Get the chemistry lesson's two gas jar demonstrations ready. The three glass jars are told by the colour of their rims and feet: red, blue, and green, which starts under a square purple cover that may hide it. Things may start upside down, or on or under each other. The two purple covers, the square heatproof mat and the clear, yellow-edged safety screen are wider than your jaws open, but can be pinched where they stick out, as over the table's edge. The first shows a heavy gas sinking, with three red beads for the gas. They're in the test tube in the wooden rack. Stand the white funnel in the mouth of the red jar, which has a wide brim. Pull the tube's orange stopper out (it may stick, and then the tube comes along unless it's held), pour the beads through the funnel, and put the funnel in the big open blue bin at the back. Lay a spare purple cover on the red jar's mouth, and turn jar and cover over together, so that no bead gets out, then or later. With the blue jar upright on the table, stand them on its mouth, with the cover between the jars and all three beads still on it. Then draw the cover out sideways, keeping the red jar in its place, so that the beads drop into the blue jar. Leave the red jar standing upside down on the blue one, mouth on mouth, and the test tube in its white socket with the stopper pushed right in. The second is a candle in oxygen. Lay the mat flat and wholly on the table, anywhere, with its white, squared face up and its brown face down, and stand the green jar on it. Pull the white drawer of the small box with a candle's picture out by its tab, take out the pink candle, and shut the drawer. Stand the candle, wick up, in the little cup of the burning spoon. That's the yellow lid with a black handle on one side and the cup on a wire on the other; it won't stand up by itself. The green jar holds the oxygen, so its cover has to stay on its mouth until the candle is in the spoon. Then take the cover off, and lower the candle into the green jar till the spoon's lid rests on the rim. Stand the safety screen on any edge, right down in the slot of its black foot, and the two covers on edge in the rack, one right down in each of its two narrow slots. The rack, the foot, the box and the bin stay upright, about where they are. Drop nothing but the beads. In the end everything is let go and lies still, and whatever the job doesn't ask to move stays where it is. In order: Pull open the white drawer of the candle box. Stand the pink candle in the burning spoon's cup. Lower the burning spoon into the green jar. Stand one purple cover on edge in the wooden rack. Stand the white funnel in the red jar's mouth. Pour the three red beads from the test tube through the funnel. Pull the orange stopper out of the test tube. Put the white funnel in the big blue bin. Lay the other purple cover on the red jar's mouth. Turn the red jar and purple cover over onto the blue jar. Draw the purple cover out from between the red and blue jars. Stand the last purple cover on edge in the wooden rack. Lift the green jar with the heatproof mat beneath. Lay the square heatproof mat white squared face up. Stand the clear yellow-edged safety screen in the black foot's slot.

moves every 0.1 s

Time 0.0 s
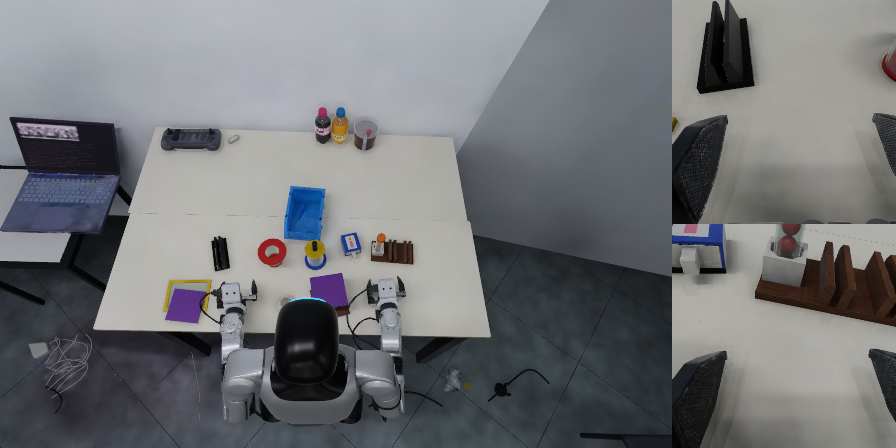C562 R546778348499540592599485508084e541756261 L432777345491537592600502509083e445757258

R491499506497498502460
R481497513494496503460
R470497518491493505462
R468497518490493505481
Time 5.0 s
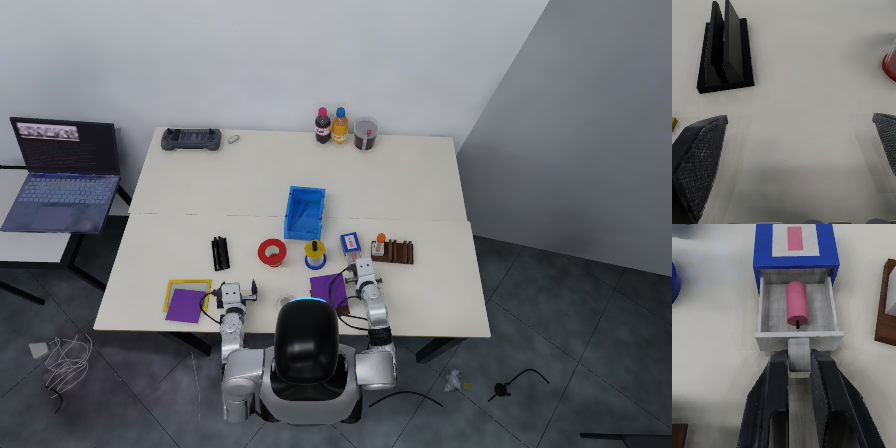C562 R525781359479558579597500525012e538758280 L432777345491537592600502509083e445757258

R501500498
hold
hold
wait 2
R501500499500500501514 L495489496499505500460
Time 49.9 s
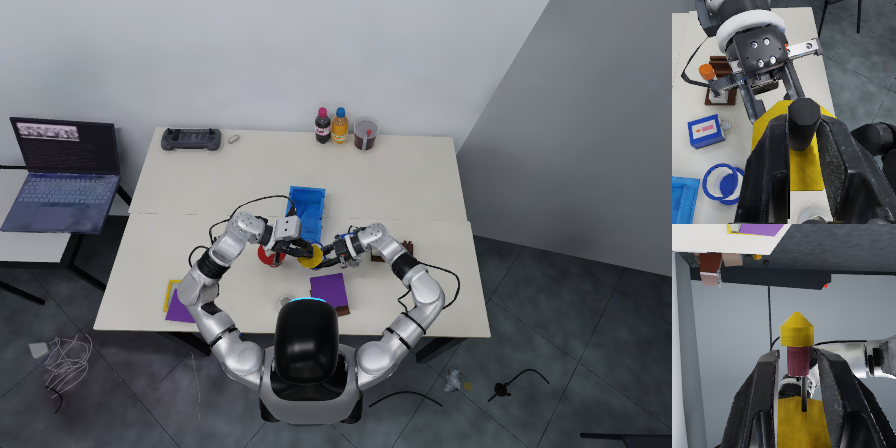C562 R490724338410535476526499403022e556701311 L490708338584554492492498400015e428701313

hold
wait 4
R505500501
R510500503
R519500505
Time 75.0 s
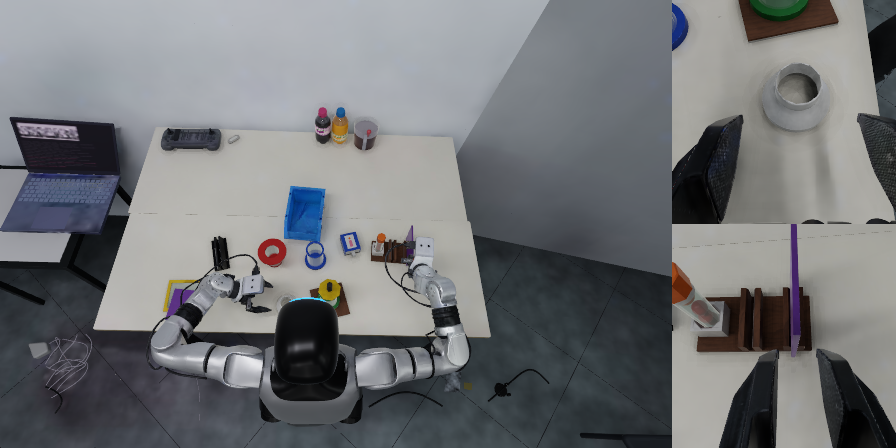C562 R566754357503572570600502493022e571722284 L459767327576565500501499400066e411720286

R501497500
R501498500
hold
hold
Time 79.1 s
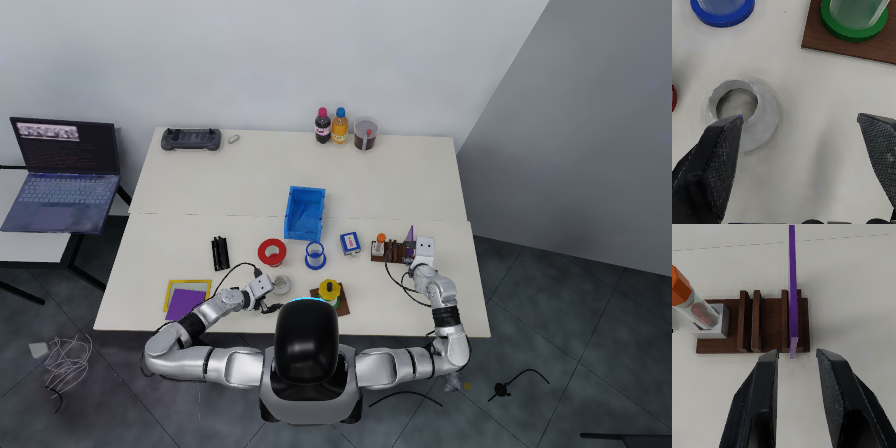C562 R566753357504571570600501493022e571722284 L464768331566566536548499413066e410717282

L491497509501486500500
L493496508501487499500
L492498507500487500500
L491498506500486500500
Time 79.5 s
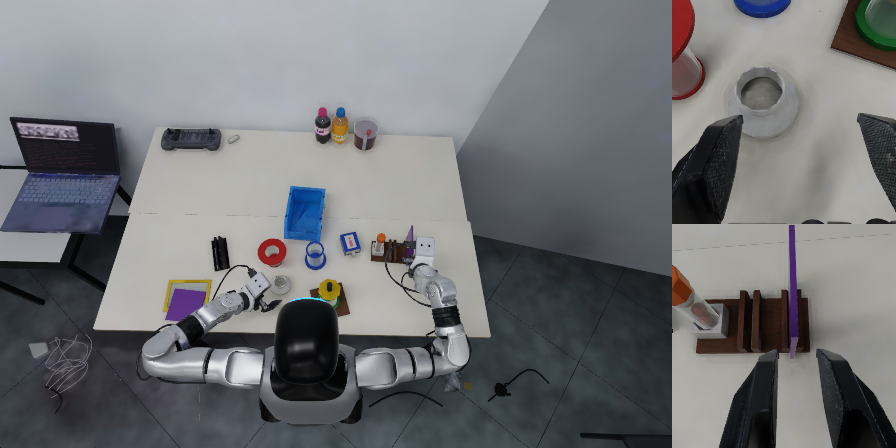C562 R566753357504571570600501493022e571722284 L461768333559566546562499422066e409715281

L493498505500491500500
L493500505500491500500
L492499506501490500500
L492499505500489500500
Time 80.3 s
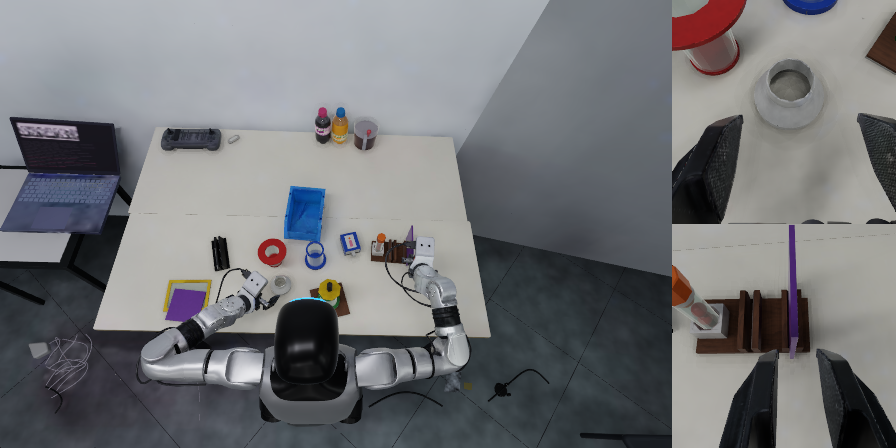C562 R566753357504571570600501493022e571722284 L458768335548566558578499437066e409716279

L498499502
L498499501
L498499502
L498499502
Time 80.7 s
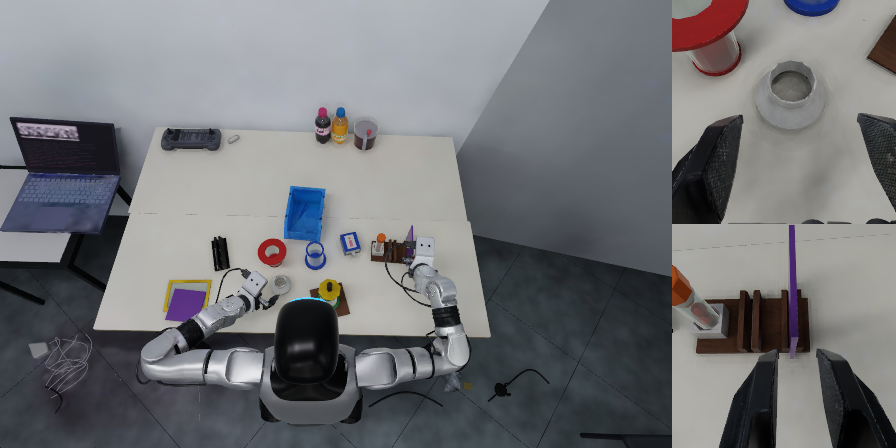C562 R566753357504571570600501493022e571722284 L458768335548566558578499437066e409716279

hold
hold
hold
hold
hold
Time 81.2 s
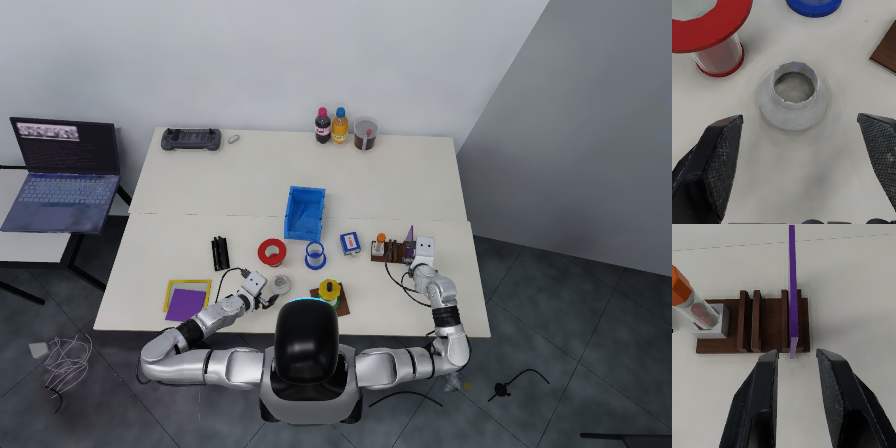C562 R566753357504571570600501493022e571722284 L458767336548566559578499437066e409717279

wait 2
L505508507
L510515513
L509516510
L504519506497500503500
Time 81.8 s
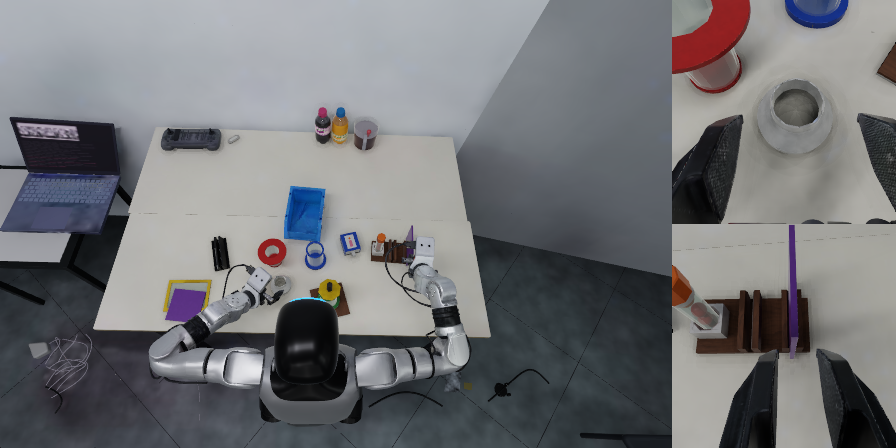C562 R566753357504571570600501493022e571722284 L461770340548564559578500437066e410723282

L505516507498500502500
L509514508
L505513506
L505510504
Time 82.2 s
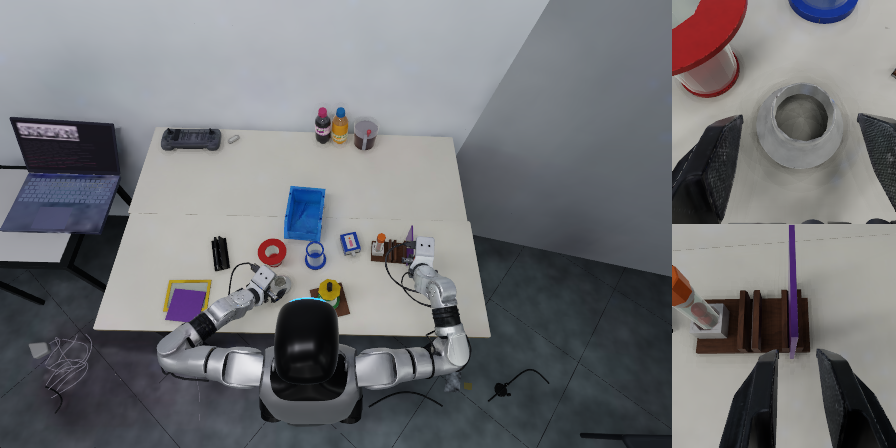C562 R566753357504571570600501493022e571722284 L463774343547565559578500438066e412728285

L505508504
L506507503
L506507503
L506507503
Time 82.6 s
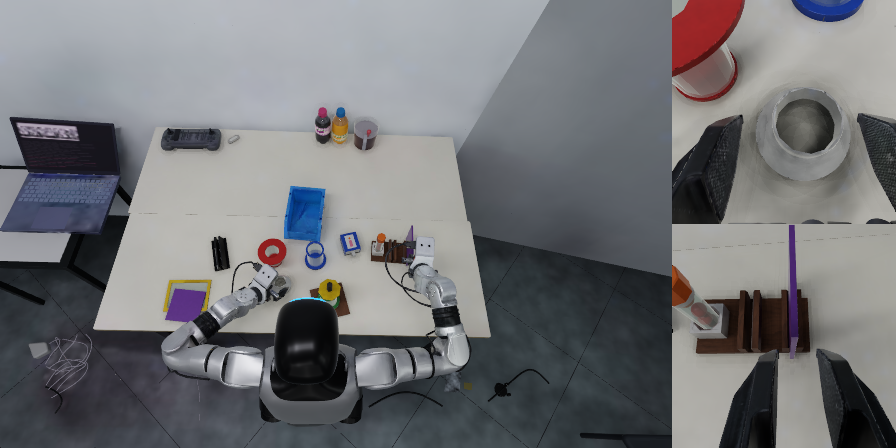C562 R566753357504571570600501493022e571722284 L464777345547566559578500438066e414730286

L506506503
L505503501499501500460
L504502500499501500460
L504500499499501500460
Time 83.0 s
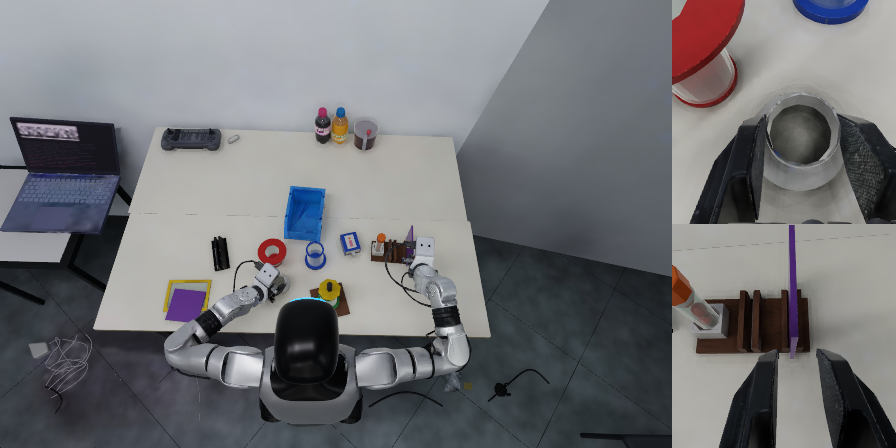C562 R566753357504571570600501493022e571722284 L464777346547566559578500438039e414731287

L503502498499501500462
L503502497499501500462
L503502498499501500462
L503502498
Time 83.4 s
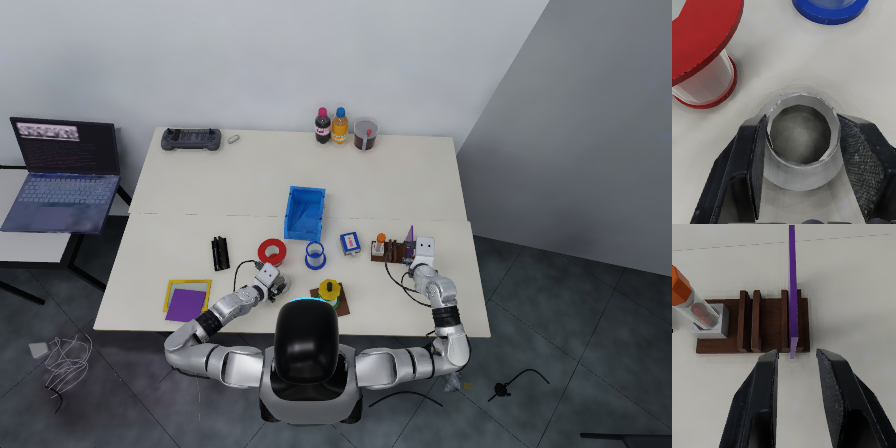C562 R566753357504571570600501493022e571722284 L465777346547566559578500437039e414731287

L502502498
L501502498
L501501498
L501501498
L501501498
L500501498
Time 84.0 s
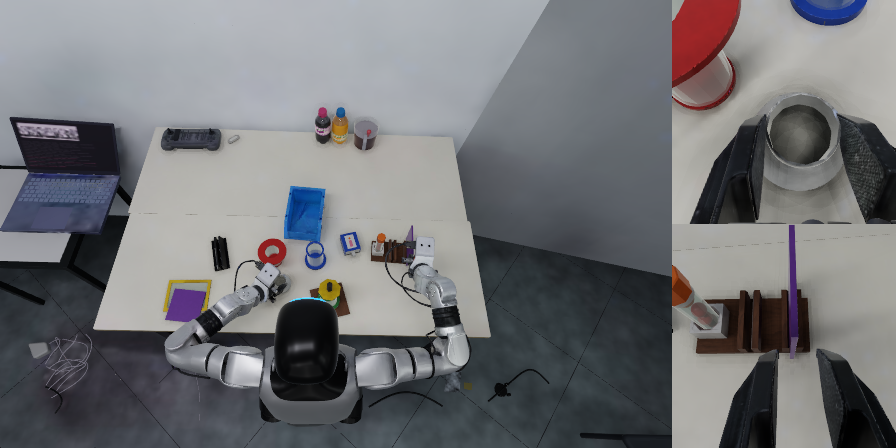C562 R566753357504571570600501493022e571722284 L465777346547566559578501437039e414731287

hold
R495497499503499503540 L502488499499499498490
R491493499506497507540 L504474498499499496490
R485486500512496511540 L510467499498496488490
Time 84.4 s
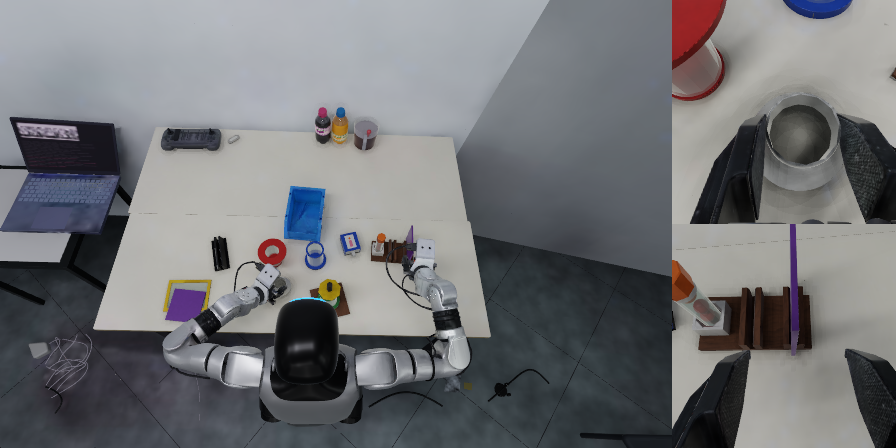C562 R565753356501570572600505494062e572723281 L466775343548568556578496438039e414730287

R479480502515494514527 L517462504500494481490
R477477502518494516515 L520464505500492477490
R477475502518494516505e494523486 L520464505500491476490
R478475501518494516500e492525487 L521463505500491476490
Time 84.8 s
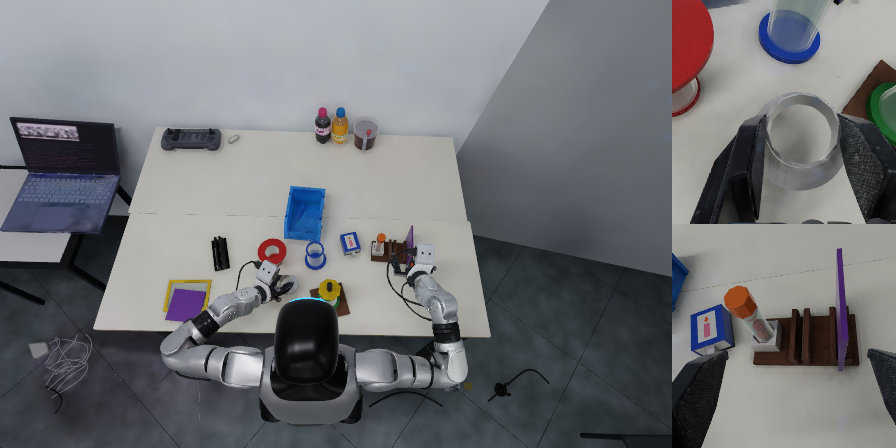C562 R557748356483554583597525503082e571729276 L472766342558558557580475445039e413730286

R479476500518494515500 L520463505499491476490
R480479498516494515500 L519464506499491476490
R479479498516494516500 L519464506499491475490
R478481498515493516500 L518464507499491475490
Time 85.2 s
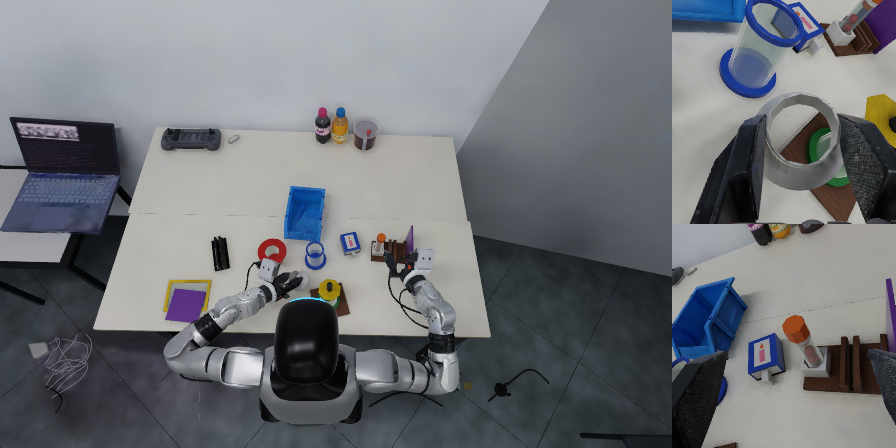C562 R550741355469533589590541516082e567736272 L480757342566544561575452454039e415734285

R477485497514492517500 L517464508499490476490
R477487496512491518500 L516466511499490477490e514523501
R477489496511490518500 L516466512498490477490e518525503
R476493495508489518500 L515467514498491477490
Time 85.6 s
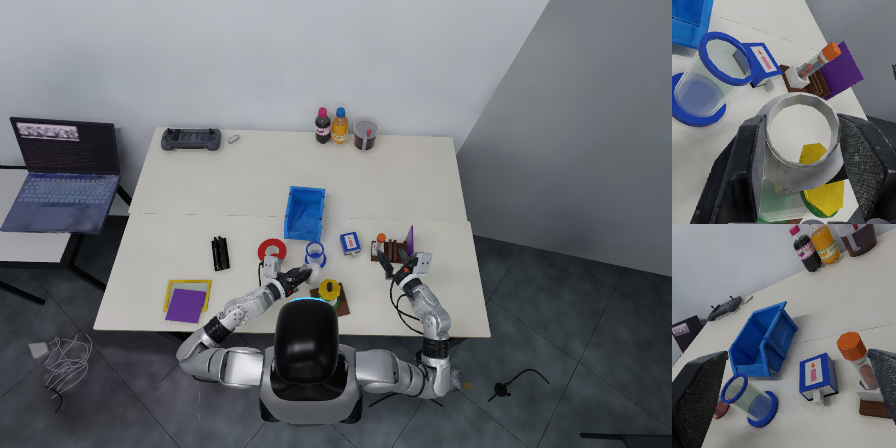C562 R543737354456512589577555531082e564742271 L487748344570529566562431464039e420742285

R475497496506488519500 L514468514498491478490
R475499496505487519500 L514467517498490477490
R475500496504486519500 L513469517497490477490
R475501495504486519500 L514472516496491477490
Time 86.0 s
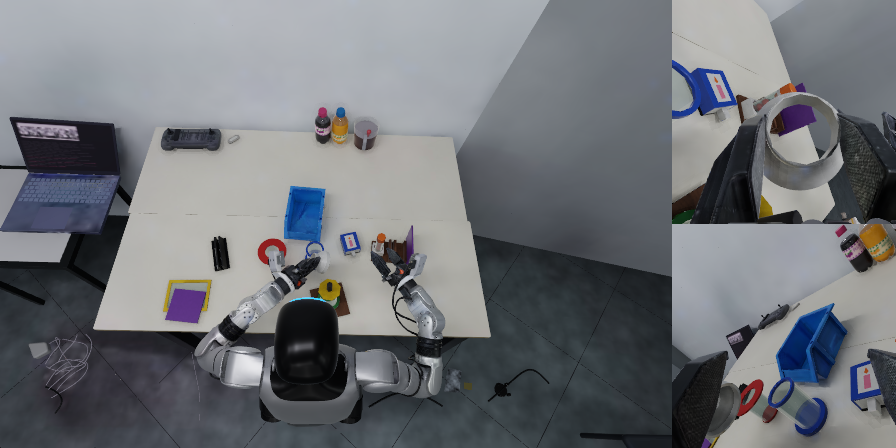C562 R536735354443495582559567545082e560746272 L493737349569512571545415472039e429749288

R474501494503486520500 L514474517496491478490e536519509
R474501494503486520500 L513475516496492479490e539518509
R474501494503485519500 L511476516497492481490
R473500494504485520500 L506479515498492485490
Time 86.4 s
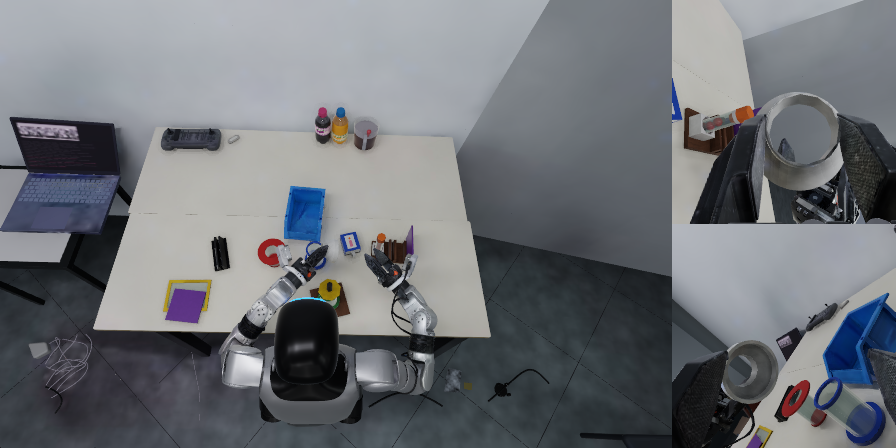C562 R528735352435477572535575555082e556749274 L499729354565500576524405480039e441754291

R473501494504485520500 L505483512498493488490
R473501494504485520500 L503490507499496494490
R475501494503486518500 L502494503500498497490
R480501495502489513500 L500497501e507502499
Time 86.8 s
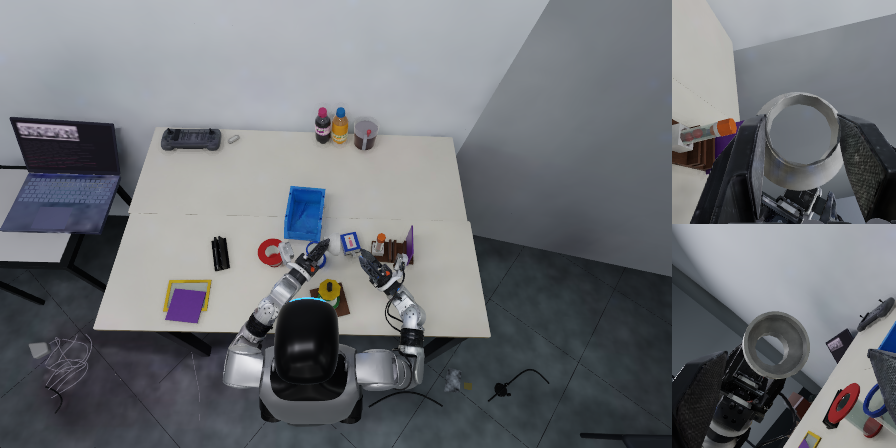C562 R522735351432460561510577562082e552752278 L500727356562497579518403483039e446755292

R482501495501491511500 L500497500e507502498
R483500495502491510500 L499496501
R483500495502491510500 L498496502
R484500496502492509500 L499496501
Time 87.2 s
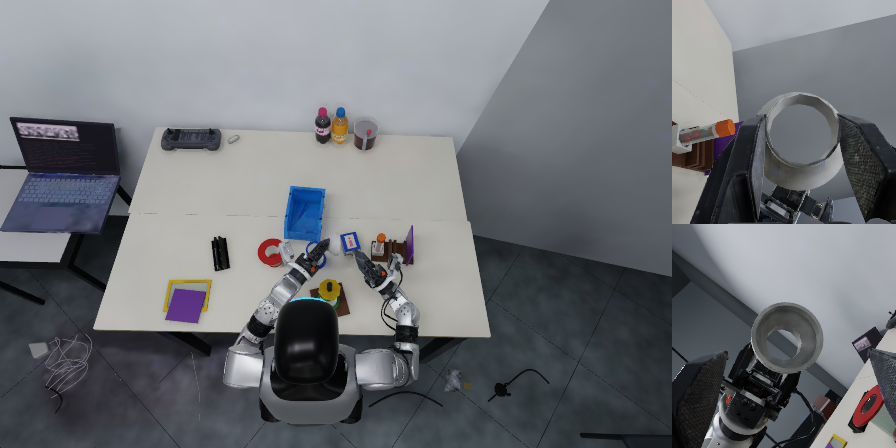C562 R518735351433451555498576564082e550753280 L500727356561497579518403482039e447756291

R484500496501492509500 L500498500
R484499495502492509500
R485499495502492508500 Le507502497
R487499496501494505500 Le507502497
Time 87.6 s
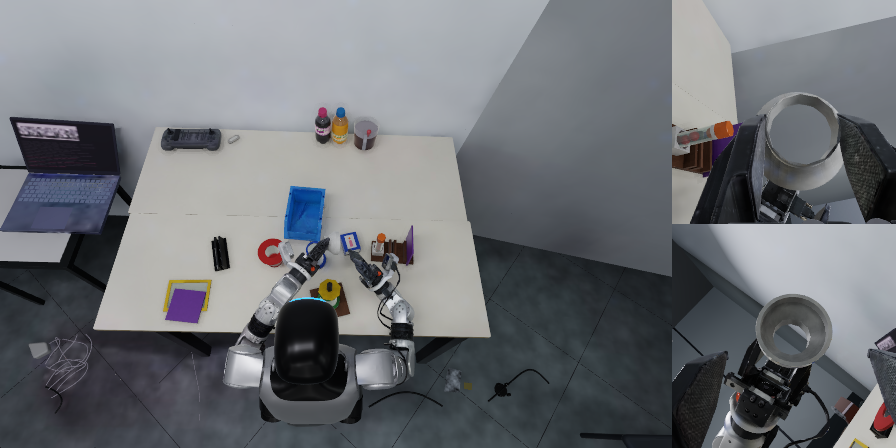C562 R516735350434445551488575565082e548754281 L500726356561496579517403482039e448756291

R490499497501496503500
R491499497501497502500
R491499497500497502500
R491498497500497501500
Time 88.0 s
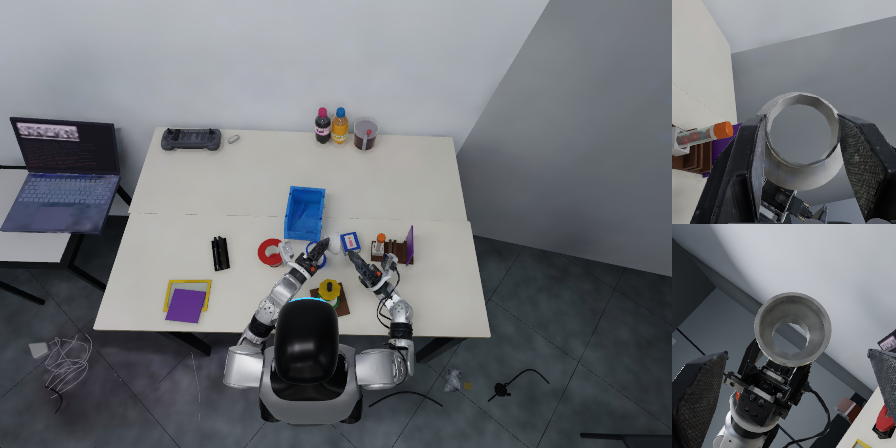C562 R515735350434444551487575565082e548754282 L500726356561496579517403482039e448756291

R491498497500497501500
R493497497501497501500
R496498498
R498498499
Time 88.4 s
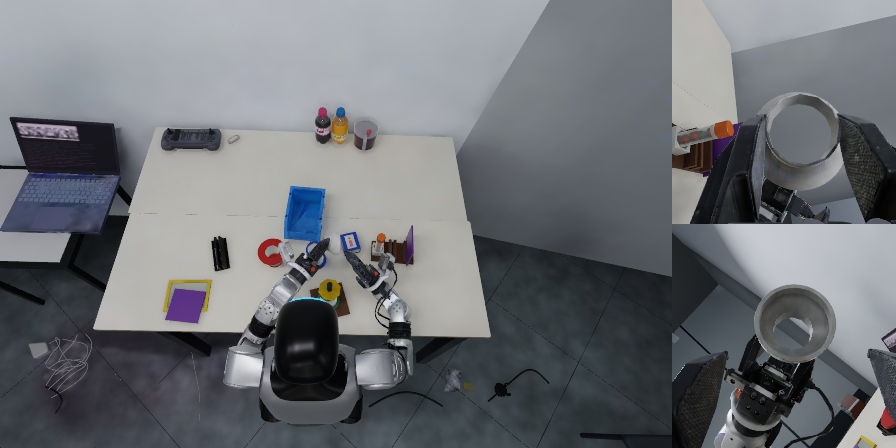C562 R513735350433444549485574565082e547754282 L500726356561496579517403482039e449756291

hold
hold
hold
R493494505
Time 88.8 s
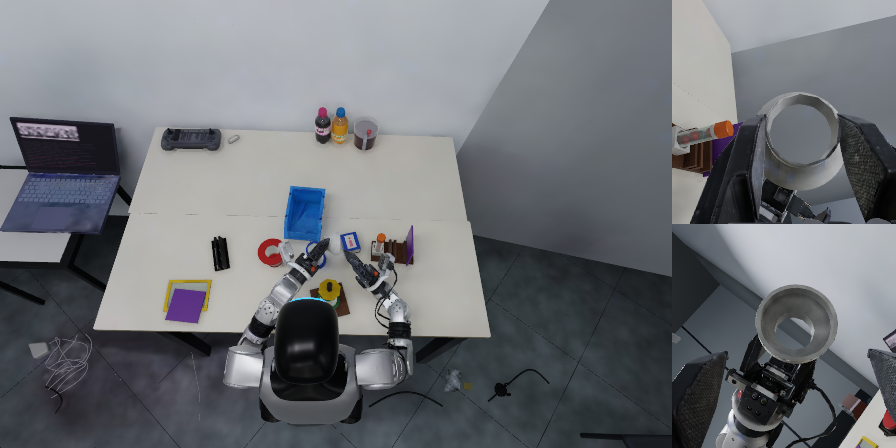C562 R513735350433444549485574565082e547754282 L500726356561496579517403482039e449756291

R486489510500500501500
R481486514
R481486515500500501500
R484488513
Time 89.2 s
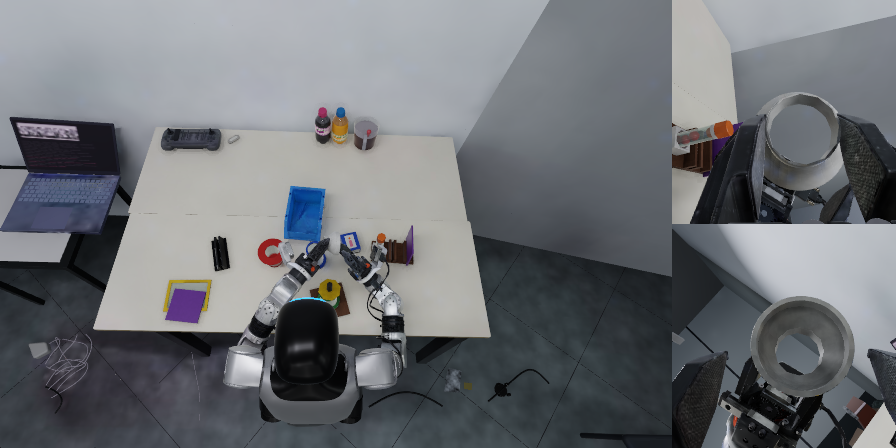C562 R507729354434442547483573566082e544754287 L500726356561496579517403482039e449756291

R487491511
R493497507498501500460
R497499504499501500460
R499501502499501500460
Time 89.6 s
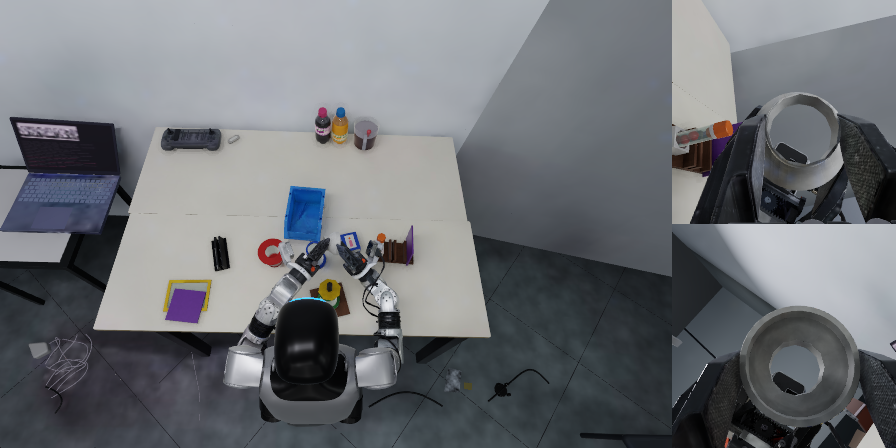C562 R504728356434443548483574565064e542754289 L500726356561496579517403482039e449756291

R500500500500500500460
R500500500500500500460
R500500500500500500460
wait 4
L500500500500500500520
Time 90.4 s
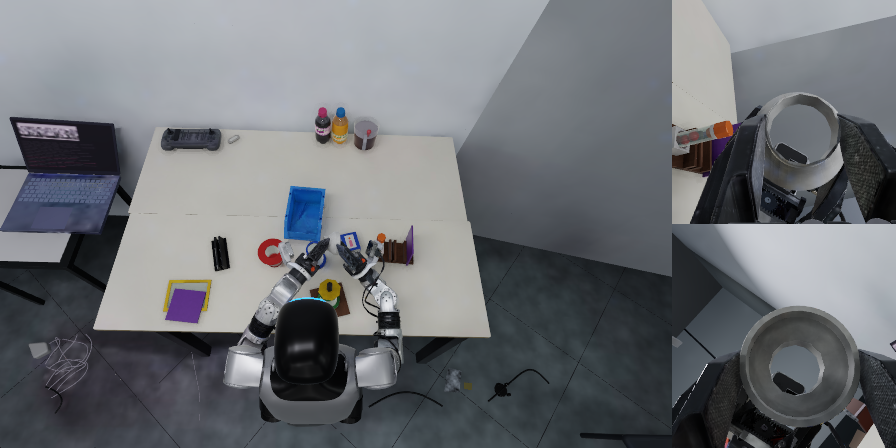C562 R504728356434442548483574565064e542754289 L500726356561496579517403482039e449756291

L500500500500500500520
L500500500500500500518
hold
hold
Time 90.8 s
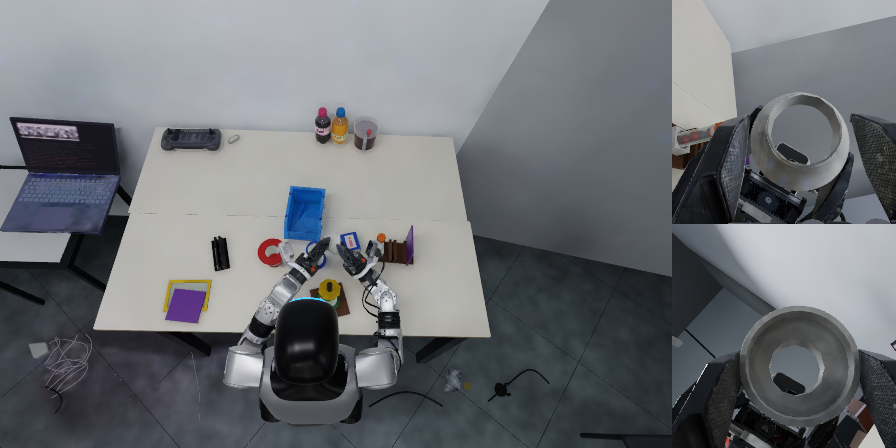C562 R504728356434442548483574565064e542754289 L500726356561496579517403482057e448757290

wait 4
L492501489
L484501478
L476501470502499502500
L473499469503499503500
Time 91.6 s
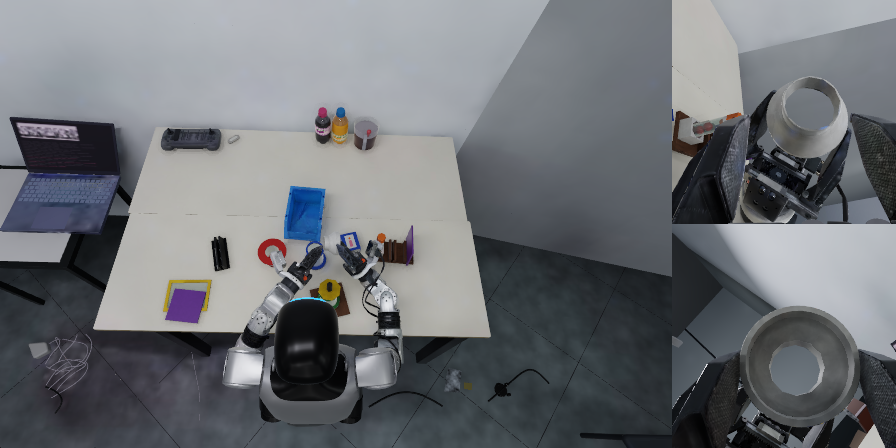C562 R504728356434442548483574565064e542754289 L494729349559498581519403483057e444757283

L476499474503499503500
R497500501500501495490 L477501488506496507500
R495500501500502490490 L476506500508493512500
R491501502501503484490 L473512508509491517500
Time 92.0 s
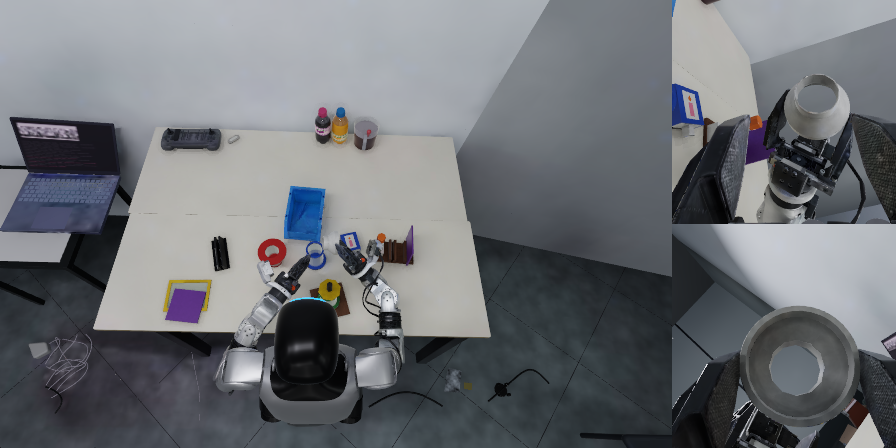C562 R504728357431447549489575565064e543754289 L486730345555499583530407479057e437756276

R488501502501504481490 L472515510509490519500
R486502503501504478490 L472517511508491520500e491496490
R485501502501504477490 L471518510507491520500
R483501503502503477490 L471519509506492521500
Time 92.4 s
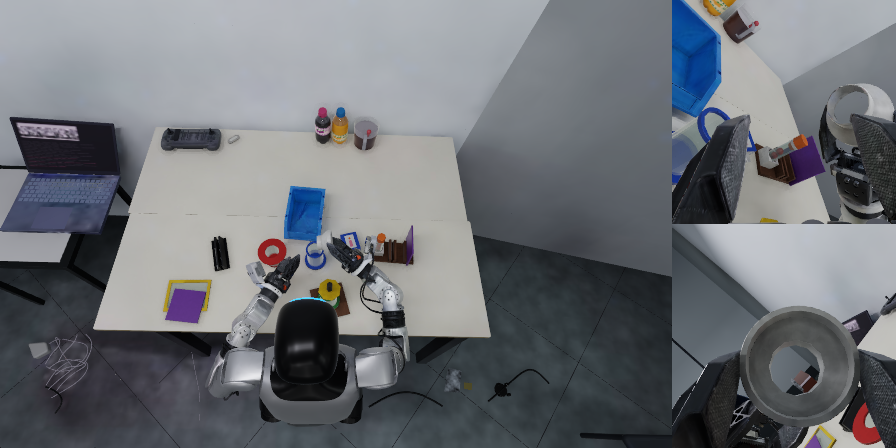C562 R500728357422465552511574566064e546752290 L477736349547502588552418474057e433755272

R482502503502502477490 L472519508505493522500
R480502504502500477490 L472519507505494523500
R479503504502499477490 L472520506504495523500
R477504504502498477490 L471521505503495523500
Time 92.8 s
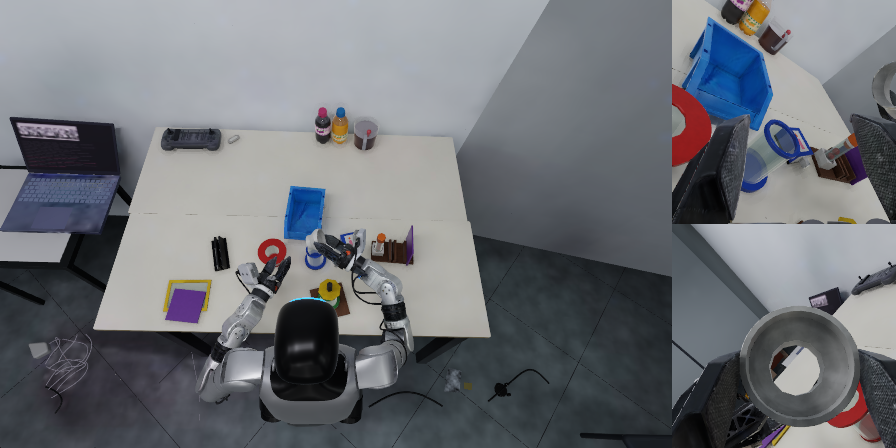C562 R493728358415486550530566569064e547748296 L468743351540508591572436474057e429752270

R477505504502498477490 L471521504502496523500
R477505504502498476490 L470520503502497523500
R478506505503498476490 L469520502501497523500
R478506506503498477490 L468520501500498523500
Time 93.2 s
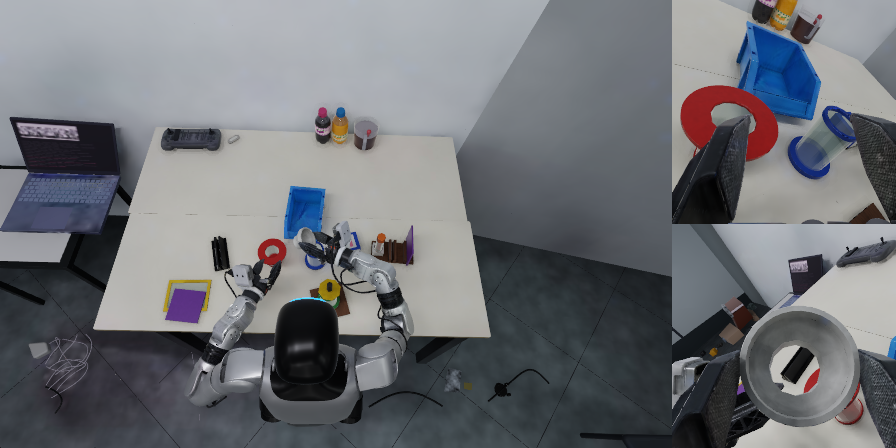C562 R484728359412508546543552574064e546742305 L459751351535517592587457474057e424748267

R479507507502499477490 L468520500499498524500
R480506509502500477490 L467520499498498524500
R479507507501499477490 L466520499497498524500
R480509507501498478490 L465520499497499523500
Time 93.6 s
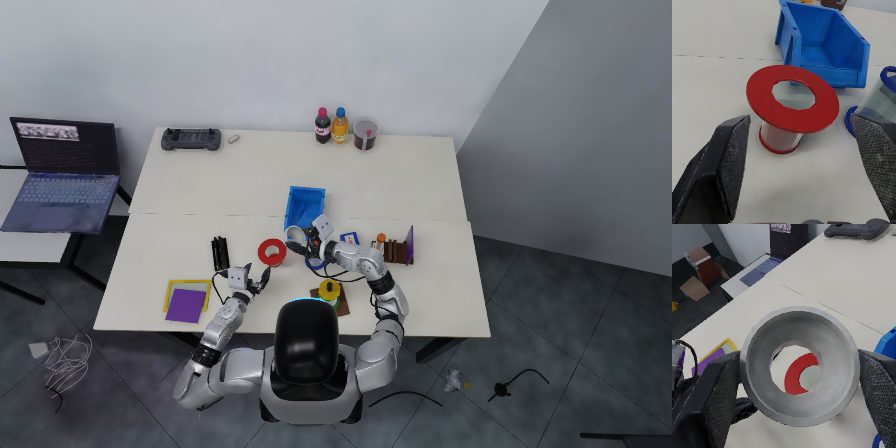C562 R476729361415530544553535578064e541733314 L450758350529528591595481475057e420743265

R481512507501498478490 L464520498496499523500
R482519507501497477490 L471514485497499518500
R484524508502497477490 L479507473499499513500
R487533508502496478490 L489498468502499506500
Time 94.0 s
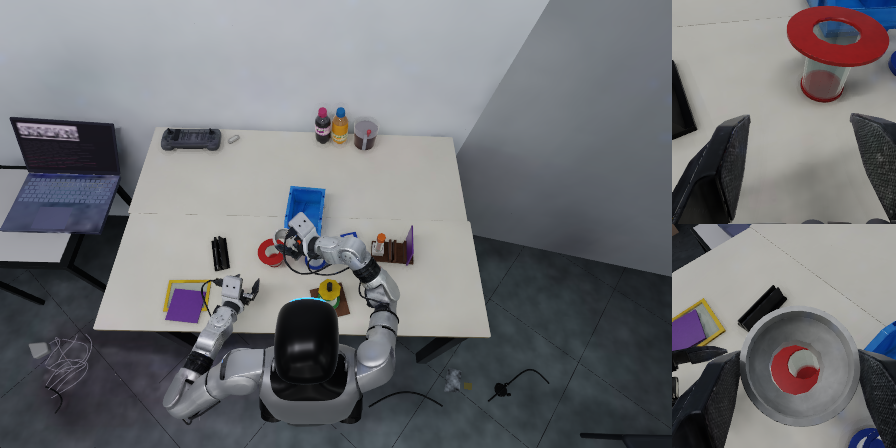C562 R469735361423551539554518582064e534725320 L442766343523539589597497476057e418738259

R489537507502495480490 L496490474504500503500
R493528507501497486490 L497489485504500502500
R495523507502497489490 L497491494503500502500
R495519507502497491490 L497494500503499502500
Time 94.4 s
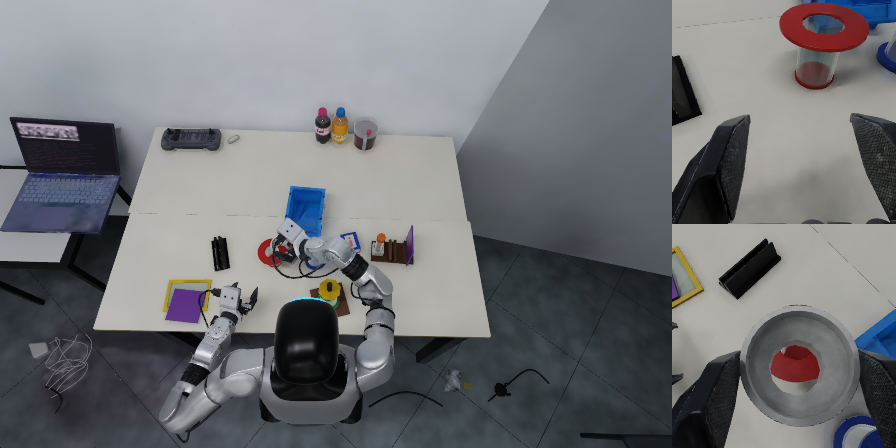C562 R466746362432564534551509586064e530722321 L442764337523537590597498475057e418735253

R495518507502497491490 L496496501
R495513507502498493490 L496498500
R497507507502500496490 L497498500
R498504507502501498490 L497498500
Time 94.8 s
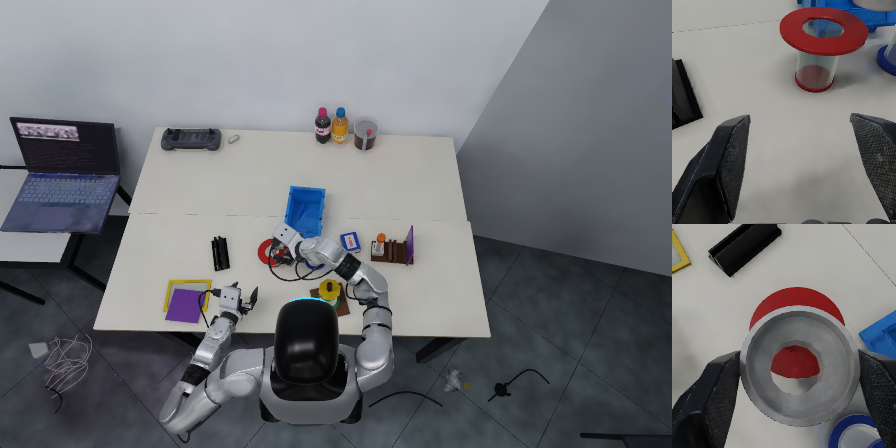C562 R465752362436570532548504588064e527722322 L442764337523536590597499476057e418735253

R498502507503501499490 L497499500
R498503506 L497499500
R498503506502500499490 L498500500
R498504505
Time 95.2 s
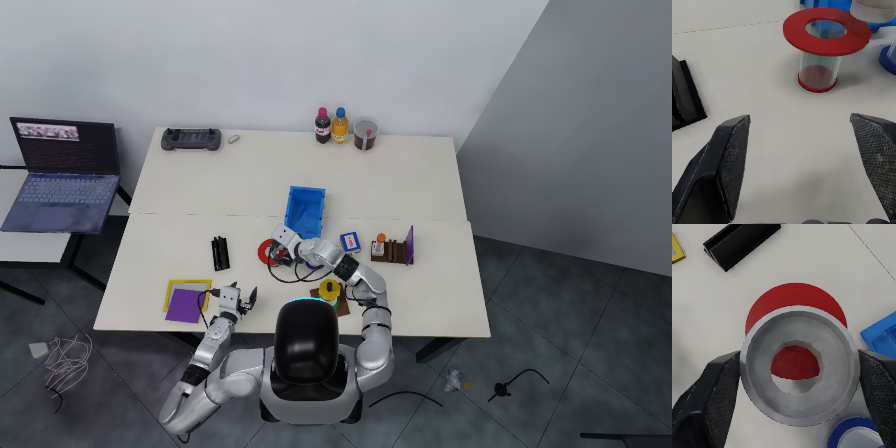C562 R464755362437571531547503588064e526722321 L441763337522536591597500476057e418735253

R498504505
R498500506502501500490
R499499505
R500497505
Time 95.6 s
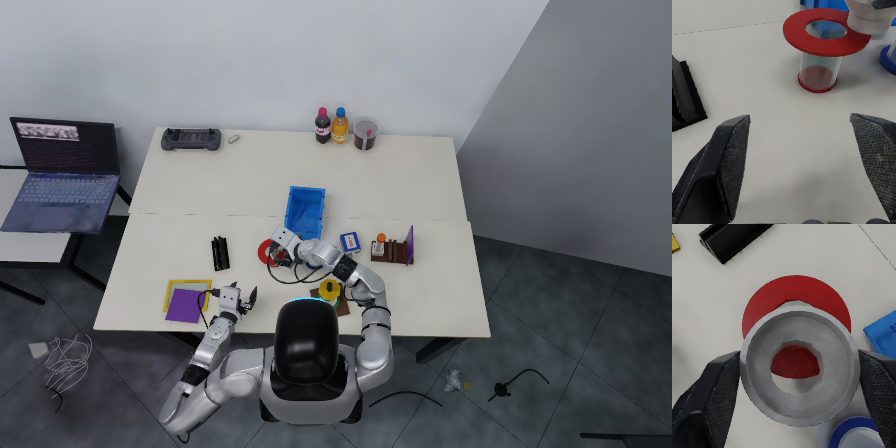C562 R464757362438572531547502588064e526723321 L441763337522536591597500476057e418735253

R499495505
R499495505
R499495505
R499495505
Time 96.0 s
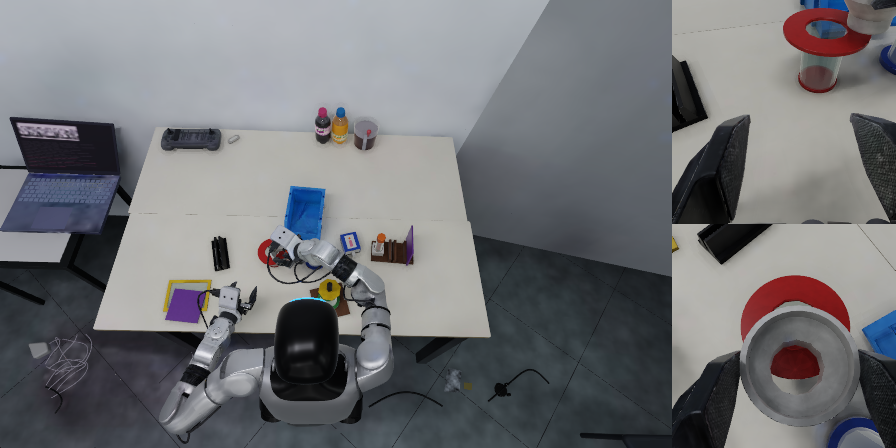C562 R464757363438572532547502588064e525723321 L441763337522536591597500476057e418735253

R499495504
R499496503
R499498501
hold
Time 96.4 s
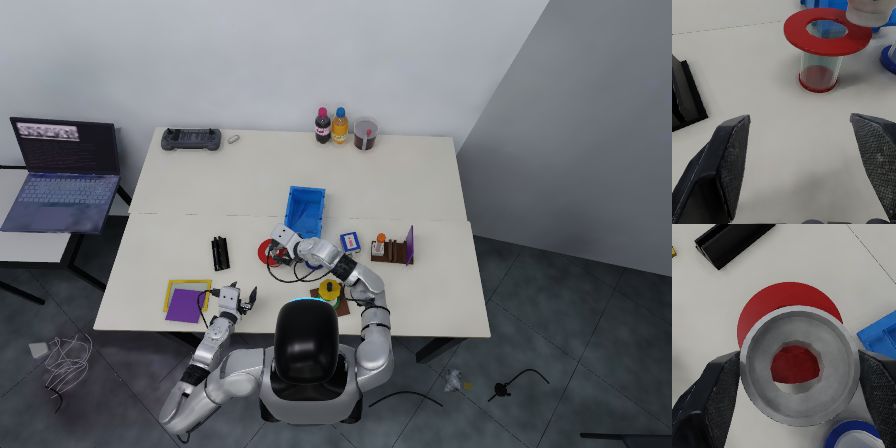C562 R464756364438571533548501588064e524722321 L441763337522536591597500476057e418735253

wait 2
R491501504
R484501507
R486503510
R490506508
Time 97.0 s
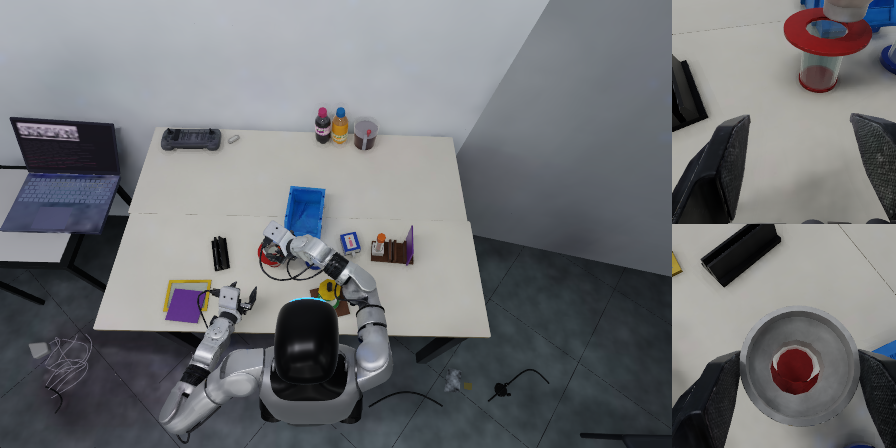C562 R458755365437570533548502588064e519720321 L441763337522536591597500476057e418735253

R492507507501500499490
R492506506
R496505505
R500505503
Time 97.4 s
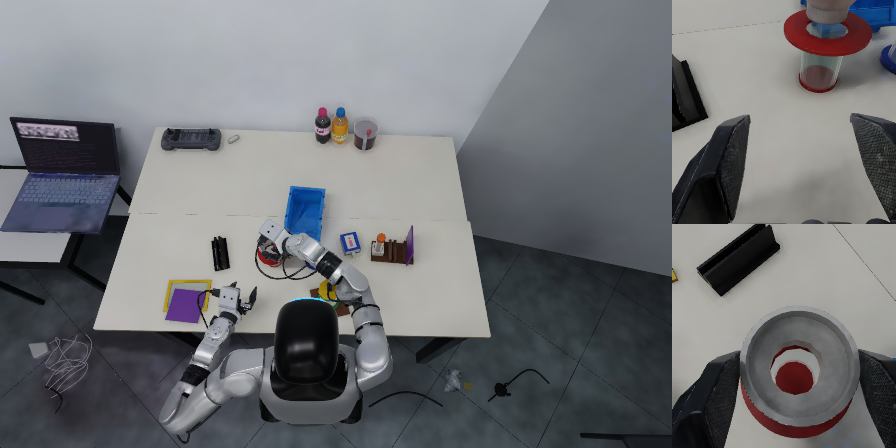C562 R456756367437570533548501588064e515719321 L441763337522536591597500476057e418735253

R502506501
R502508500
R502510499
R502513499
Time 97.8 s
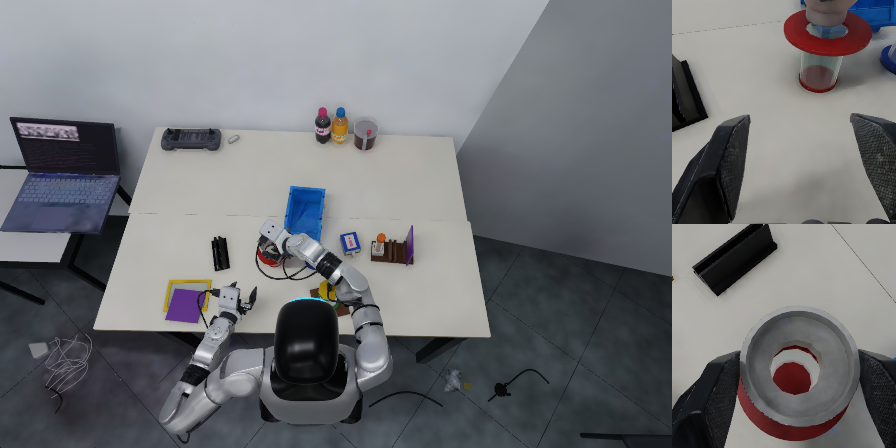C562 R456757368436569534548501588064e515720321 L441763337522536591597500476057e418735253

R501513499
R502510499
R502508499
R502506499
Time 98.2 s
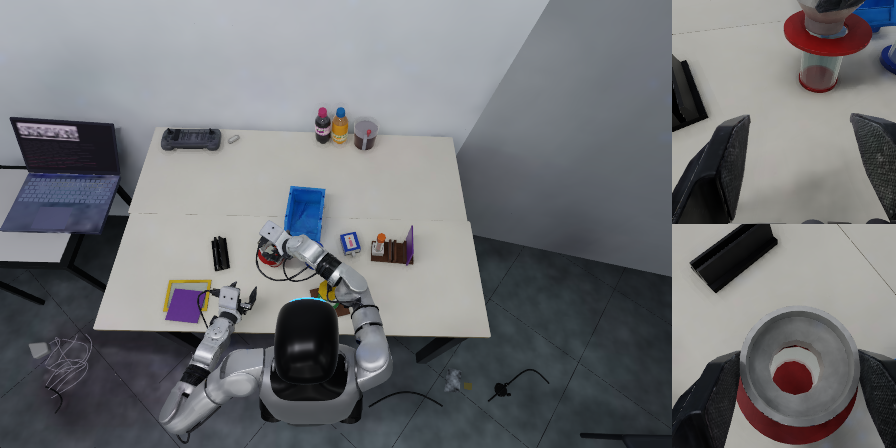C562 R455759368436569534548501588064e515721320 L441763337522536591597500476057e418735253

R502505499
R502505499
R502505499
R502505499
